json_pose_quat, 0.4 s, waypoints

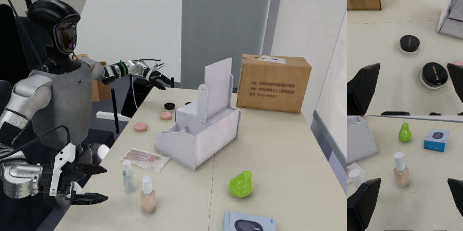R 283 -288 144, 81 50 -31, 50 -86 -7, 80. L 217 437 98, 90 -16 -41, -13 -99 9, 80. Camera 561 -673 566, -24 85 -48, 96 27 0
{"right": {"position": [0.283, -0.288, 0.144], "rotation": [0.181, -0.788, -0.190, -0.557], "gripper": 0.080}, "left": {"position": [0.217, 0.437, 0.098], "rotation": [0.072, 0.838, -0.033, 0.540], "gripper": 0.080}}

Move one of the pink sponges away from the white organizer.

{"left": {"position": [0.222, 0.405, 0.087], "rotation": [0.087, 0.869, -0.148, 0.465], "gripper": 0.075}}
